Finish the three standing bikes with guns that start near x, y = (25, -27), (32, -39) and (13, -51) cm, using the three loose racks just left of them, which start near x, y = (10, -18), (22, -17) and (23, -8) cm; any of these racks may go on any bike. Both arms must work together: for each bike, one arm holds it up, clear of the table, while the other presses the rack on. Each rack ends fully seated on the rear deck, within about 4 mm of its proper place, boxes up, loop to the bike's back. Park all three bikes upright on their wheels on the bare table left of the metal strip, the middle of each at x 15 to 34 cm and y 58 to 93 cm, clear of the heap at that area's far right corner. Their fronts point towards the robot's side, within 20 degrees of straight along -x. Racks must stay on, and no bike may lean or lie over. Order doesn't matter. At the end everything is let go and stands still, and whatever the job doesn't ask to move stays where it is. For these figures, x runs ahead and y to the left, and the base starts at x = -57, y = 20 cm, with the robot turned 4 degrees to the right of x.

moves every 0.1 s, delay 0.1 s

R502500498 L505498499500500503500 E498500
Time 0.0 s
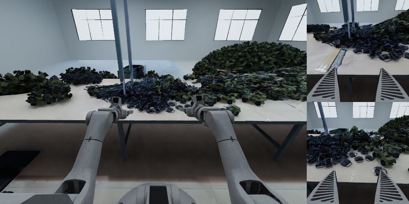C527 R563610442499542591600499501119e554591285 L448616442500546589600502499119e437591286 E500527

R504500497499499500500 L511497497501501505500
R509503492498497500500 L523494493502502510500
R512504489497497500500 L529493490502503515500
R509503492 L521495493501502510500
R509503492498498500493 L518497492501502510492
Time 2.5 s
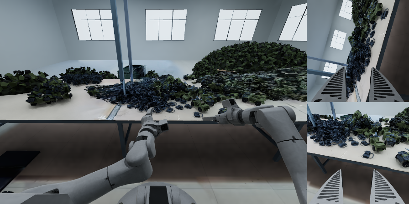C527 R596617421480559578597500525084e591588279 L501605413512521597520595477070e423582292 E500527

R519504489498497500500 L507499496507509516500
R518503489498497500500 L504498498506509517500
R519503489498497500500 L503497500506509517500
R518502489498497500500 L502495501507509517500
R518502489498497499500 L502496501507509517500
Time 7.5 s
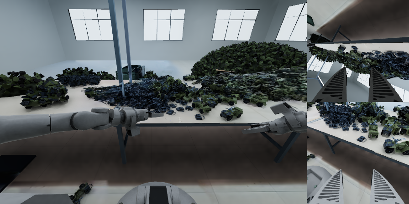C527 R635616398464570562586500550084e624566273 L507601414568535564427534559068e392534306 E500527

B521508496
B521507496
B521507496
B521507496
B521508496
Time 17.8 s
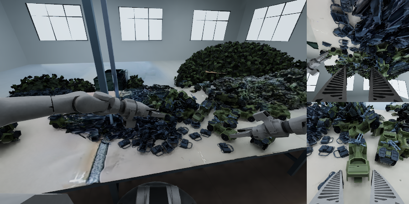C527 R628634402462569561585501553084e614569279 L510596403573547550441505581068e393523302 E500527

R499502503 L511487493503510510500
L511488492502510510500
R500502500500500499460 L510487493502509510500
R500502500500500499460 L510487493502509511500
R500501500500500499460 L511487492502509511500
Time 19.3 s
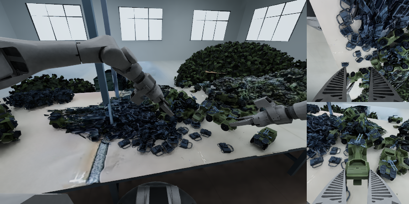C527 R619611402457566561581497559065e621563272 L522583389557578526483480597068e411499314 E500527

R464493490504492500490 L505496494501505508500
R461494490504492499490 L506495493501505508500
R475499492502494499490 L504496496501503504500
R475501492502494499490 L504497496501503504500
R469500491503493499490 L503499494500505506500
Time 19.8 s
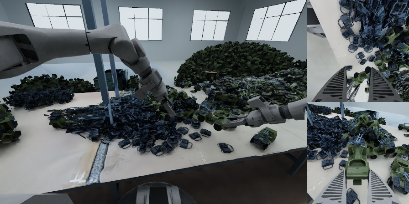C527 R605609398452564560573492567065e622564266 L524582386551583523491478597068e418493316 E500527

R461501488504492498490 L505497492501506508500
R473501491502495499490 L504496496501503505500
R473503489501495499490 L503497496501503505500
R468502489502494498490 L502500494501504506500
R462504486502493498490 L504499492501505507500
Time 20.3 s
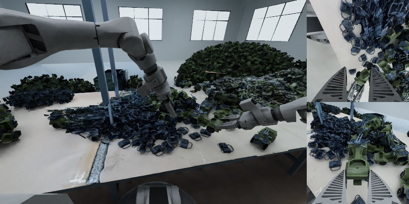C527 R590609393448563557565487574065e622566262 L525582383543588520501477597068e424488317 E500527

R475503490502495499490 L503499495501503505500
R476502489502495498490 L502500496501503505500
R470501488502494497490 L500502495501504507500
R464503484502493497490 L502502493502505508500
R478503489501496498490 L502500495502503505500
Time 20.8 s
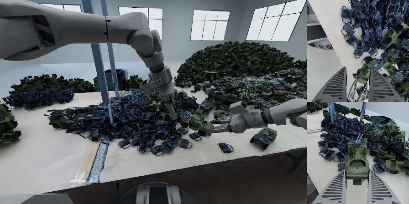C527 R575610388445563554557481580065e623567258 L526583380535592519510476597068e431484317 E500527

R478502488500496497490 L501502495501503505500
R472500486501495496490 L500505493501504506500
R466500483501493496490 L501505492502505507500
R479501488501496498490 L500503494502504505500
R479500488501496497490e498504498 L499505493502504505500
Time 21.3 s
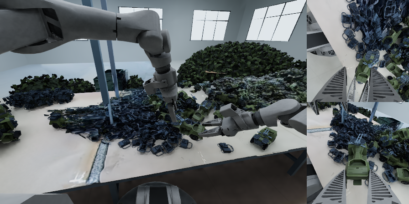C527 R563610382443565551549478584065e623567256 L526584377528594520518475595068e437481317 E500527

R473499484501495496490e498503500 L497509493502504506500
R465496481500493497490 L498511491502505507500
R478498488500496498490 L499507493502503505500
R483496491501497497490 L498507494502503504500
R481495489501496497490 L497509495502503505500
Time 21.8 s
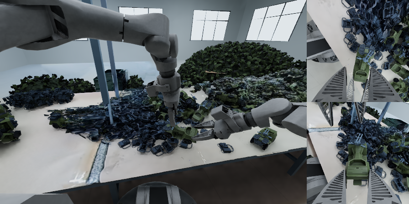C527 R551610375443567547542474587065e623567256 L525589374520596521526474593068e441479317 E500527

R481496488500496497490 L497509495502503505500e510494498
R485496492500497498490 L498507496502502503500
R487496494e497504503 L500504496502502502500
R490496495501498499490e497505502 L499504496501502502500
R491497495 L498504497
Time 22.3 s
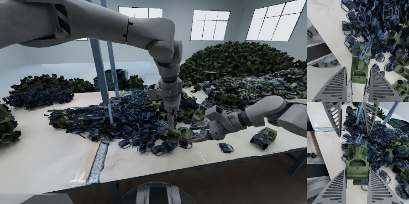C527 R544609371443569544536473589065e623567257 L523592372516596523531473591068e443478316 E500527

R492497495 L499504498501501502500
R493497496500499499490 L499504499
R494498496 L499504499501501502500
R494497497500498499490 L498504499
R494498497 L499503499501501501500
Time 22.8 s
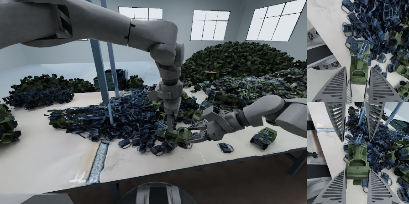C527 R542608369443570543534472590065e622567257 L523594371514596524532473591068e444478316 E500527

R496498498 L499502500
R498499498
R499499499
hold
R499499499
R499499499
R498499499
hold
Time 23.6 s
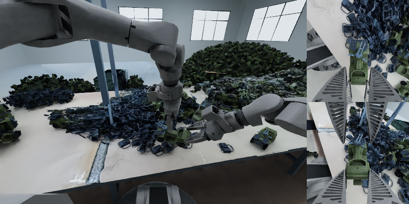C527 R541607369443570543533472590065e623567258 L522594371513596524533472590068e445479316 E500527

hold
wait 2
L501506501
L502511502
L504522505499501499500
L506530507
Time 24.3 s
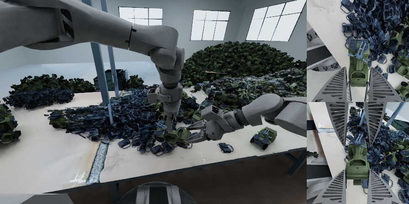C527 R541607369443570543533472590065e623567258 L523599372514596525533472590068e445482318 E500527

L507532506
L508530505
L507526504
L506524503
L505518502
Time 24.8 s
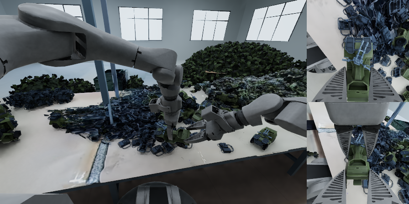C527 R541607369443570543533472590065e622567258 L525612376514596524533472590068e448489322 E500527

L505513501
Re497505499 L504506501500500499460
Re497505499 L503502500500500499460
L502500500500501500460
L502499500500501500471
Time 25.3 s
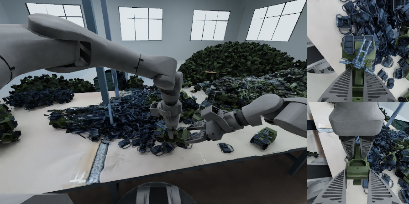C527 R540608368443570543533472590065e622568258 L525616376514596524533473590030e450492323 E500527

L502499500500500500471
L501499500500500500471
R500500500500500500524 L501499499
R500500500500500500524
R500500500500500500522
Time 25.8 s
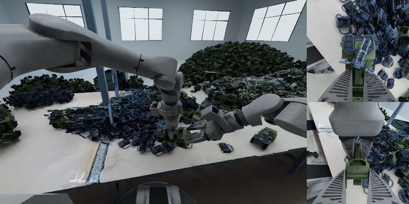C527 R540607368443570543533472590083e622568258 L526616376514596524533473590030e450492323 E500527

R501500500500500500505
hold
hold
hold
R501500499
R501499499
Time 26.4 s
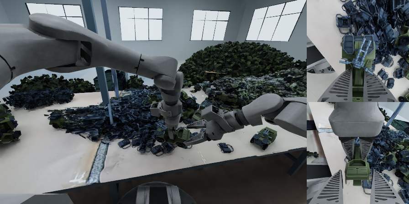C527 R541607368443570543533472590086e622567257 L526616376514596524533473590030e450492323 E500527

R507492494
R513485490
R514483487500502501500 L498499500
R516481488501505503500 L495499500
R516486493502510505500 L490498499
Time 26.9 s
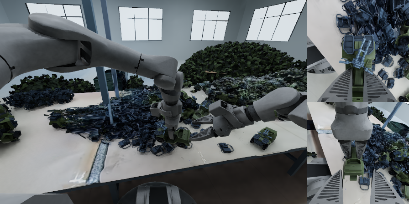C527 R548597367444568548537469587086e622568252 L525616376514596524534473590030e449492323 E500527

R514491499503514507500 L487498499
R516495508504517508500 L485498499500499501490
R519498512505517508500 L484498499e493492497
R522501516504518507500 L483497499500500502490
R523504518504518507500 L485495500
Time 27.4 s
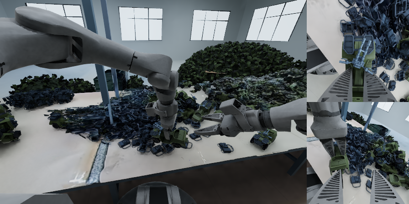C527 R557593372453556568563468571086e615578242 L519614374513596524533473590030e445489322 E500527

R523508521504518507500 L486496499500500501490
R523511521503518507500 L485498499
R524513522502518507500 L485498498500499502490
R524513524502518506500 L484498498
R516509516501512504500 L489499499
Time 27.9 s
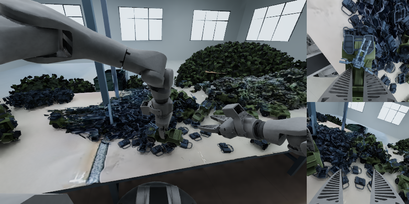C527 R569598384471547583585472545086e602588238 L513613373511597524534474590030e442486320 E500527

R516510516501511504500 L489499499500500501490
R520515521501515505500 L487499498500500502490
R516513517500512504500 L489499499
R515512517500512504500 L489499500
R519517522500515504500 L486499499500499502490
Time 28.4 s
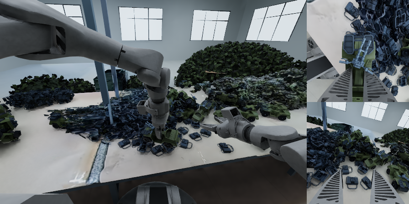C527 R577604392486544588594477526086e591595241 L508612372509597524534475590030e439485319 E500527

R514514517500511504500 L489499500
R514514517500512504500 L489499500
R517519521499515505500 L486500499500500502490
R511515517499511504500 L489500500
R511516518499512504500 L489500500
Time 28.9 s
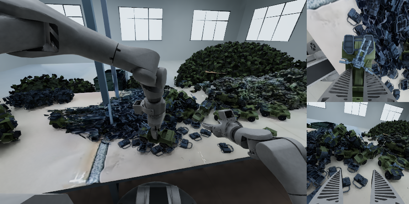C527 R585612401503545589599484505086e577599248 L503611371507597524535475591030e437483318 E500527

R514522521499516505500 L486500500500500502490
R507515515499511504500 L490500501
R504513516499511505500 L491500501
R508518518498515505500 L488501501
R502514514499510505500 L490500501
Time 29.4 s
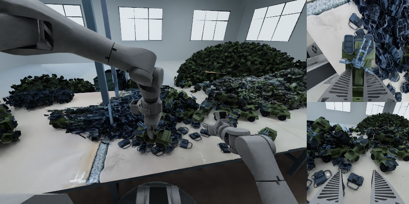C527 R591622409522548585598490481086e563600257 L498612371505597524535476591030e435482317 E500527

R498510513499509504500 L491500501
R502513511498511504500 L490501501499500501490
R497512512499510505500 L490501501
R498506509500506503500 L494500502
R498505506499506503500 L494500502
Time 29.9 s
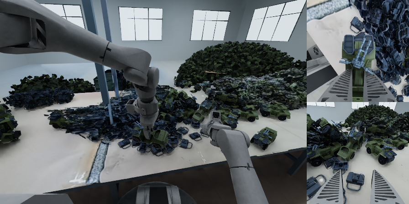C527 R591628413531551580594496467086e550597266 L494611371504597523535477591030e433482316 E500527

R499505505499508503500 L493501501
R497505505499507503500 L493501501
R497504505499506502500 L494500500
R498504504499505502500 L495500500
R498502504500503502500 L496501500
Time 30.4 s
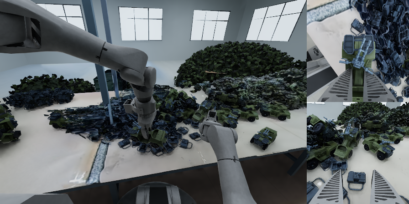C527 R590631415537555575590498456086e543595271 L492611372504597523535477591030e431481316 E500527

R499502503500504502500 L496501501
R498503502499505502500e498497508 L495501501
R497502502499504502500e503499506 L496501500
R498499503 L497501500
R500498502
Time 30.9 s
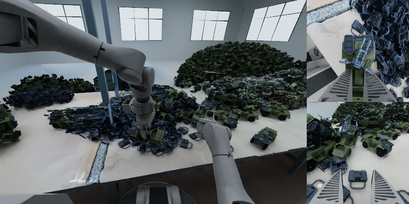C527 R590632415541557572587500451086e542593273 L491611372504597523535477591030e430481315 E500527

R498499502
R498499501
R498499501
hold
hold
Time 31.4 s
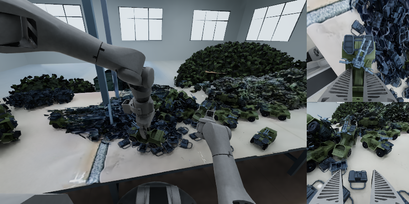C527 R590632416540557572587500451086e542593274 L491612372504597523535477591030e430481315 E500527

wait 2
R501505501499500501500
R503510502497500501500
R507521505493500503500
R508528507491500505500
R508524510493499504500e513492524
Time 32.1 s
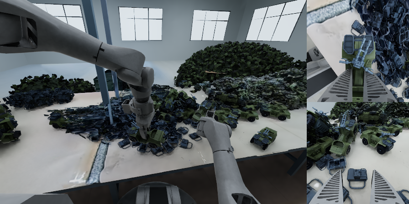C527 R592639417538563567587500451086e544591279 L490612372504597523535477591030e430481315 E500527

R507519511495499503500e514494519
R510515509
R508510509
R505506506
R504503503
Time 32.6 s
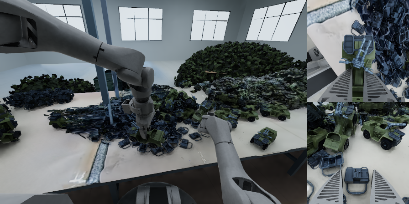C527 R594646422536567565588500452086e548589286 L490612372504597523535477591030e430481315 E500527

R503502501500501500460
R502501501500501500460
R502501500500500500460
R502501499500500500460
R502501499500500500460
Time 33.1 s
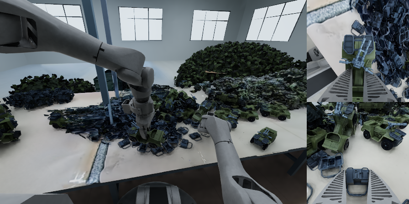C527 R594646423536567565587500452064e548588287 L490612372504597523535477591030e430481315 E500527

R502501499500500500460
hold
hold
R501495499
R501489499
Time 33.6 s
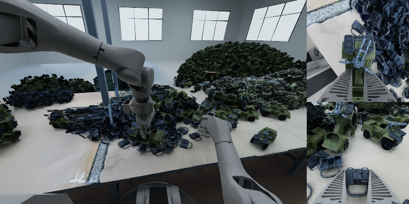C527 R595646422536567565587501452064e549589286 L490612372504597523535477591030e430481315 E500527

R499476500501498498490
R496465502502496497490
R493464503505491495490
R491468502506486494490
R488473496506483493490
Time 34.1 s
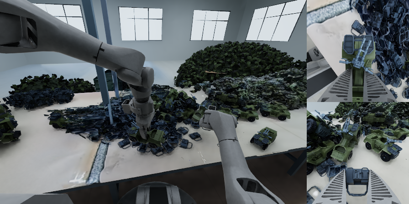C527 R593630424531560573592498462064e553591282 L490612372504597523535477591030e430481315 E500527

R487473493507483492490
R484473489506482492490
R482472487506482493490e546509471
R479472483505482493490
R477471480504481493490
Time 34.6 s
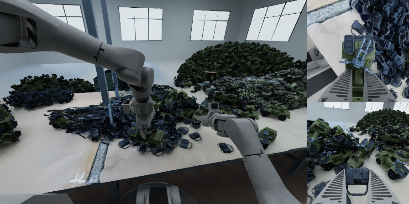C527 R584614420513548587599489491064e572597269 L490612372504597523535477591030e430481315 E500527

R472471478503480494490
R473473475503481494490
R470476472502481494490
R466476471502480494490
R469480473501482495490
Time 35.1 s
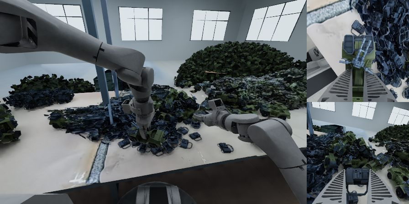C527 R568599408486543589595479525064e591594259 L490612372504597523535477591030e430481315 E500527

R472485475500485496490
R475488478500487496490
R474489478500487497490
R472490476499486497490
R472490476499486497490
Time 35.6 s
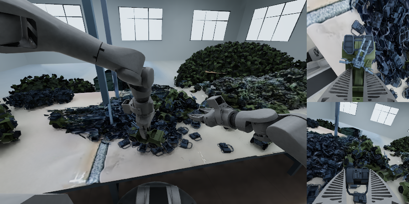C527 R555592396467544584584474547064e603588255 L490612372504597523535477591030e430481315 E500527

R472492476499487496490
R471494474498487496490
R471494474498487497490
R483497484499492498490
R482499484498492498490
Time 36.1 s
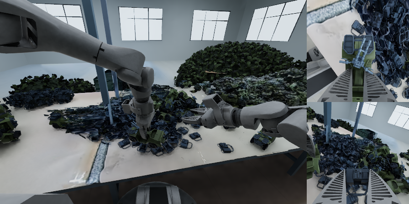C527 R543589385454548575572471563064e611582255 L490612372504597523535477591030e430481315 E500527

R476500477497489497490
R472499474497488497490
R482500484498492498490
R482502483498492498490
R476504478497489497490
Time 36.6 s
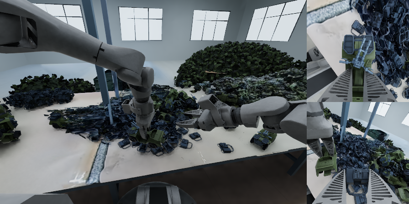C527 R533589376445553564559471575064e615577257 L490612372504597523535477591030e430481315 E500527

R471505473496487497490
R482501484498492498490
R484502487498494499490
R482506484497493498490
R484506484497493498490
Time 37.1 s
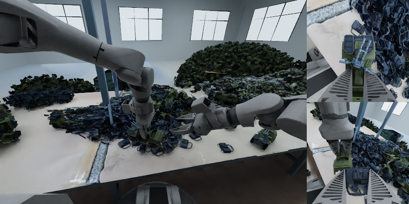C527 R522592366438559552546473585064e617574260 L490612372504597523535477591030e430481315 E500527

R488504488497494498490
R490504490497495499490
R494502494498497499490
R495503495499497499490
R495504495
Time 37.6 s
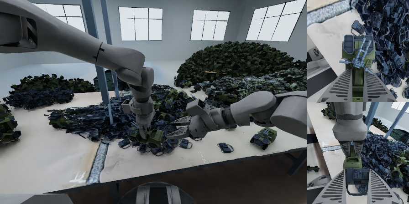C527 R517594361435562545538475589064e618572264 L490612372504597523535477591030e430481315 E500527

R495503496499498500490
R496502496499498500490
R496502497499498500490
R496503497499498499490
R498501499
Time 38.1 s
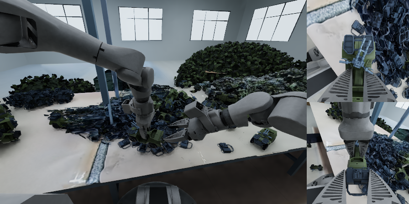C527 R515596359434563541535477591064e618571265 L490612372504597523535477591030e430481315 E500527

hold
hold
hold
R497501502
R494501503
R486497508
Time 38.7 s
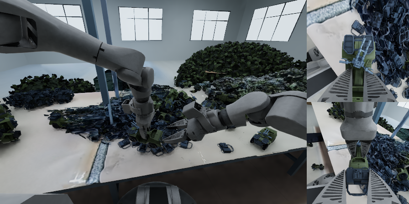C527 R513597359434564540534477591064e617572268 L490612372504597523535477591030e430481315 E500527

R480497510
R478494513
R481494513
R486495510
R491498508
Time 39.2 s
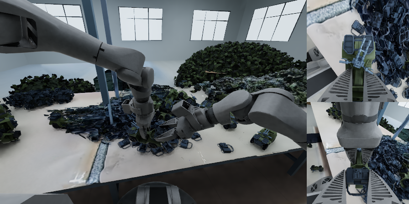C527 R504597362434564540534477591064e612574276 L490612372504597523535477591030e430481315 E500527

R493502507e499498506
R496502505e502496503
R498502503
R499505502
R500505502
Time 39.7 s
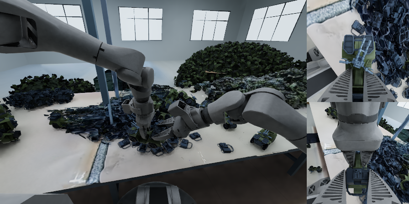C527 R502598364434563541534477591064e611574278 L490612372504597523535477591030e430481315 E500527

R500506502
R500507502
R501507501
R501506501500497499490
R501505501499497499490
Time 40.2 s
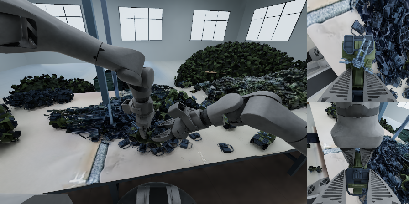C527 R502601365434563540533476591064e611574277 L490612372504597523535477591030e430481315 E500527

R501503501 L502499500
R501502500e504496500 L503499500
R501502500e504496499 L502499500
R501502500 L502499499
R500502500 L502499499
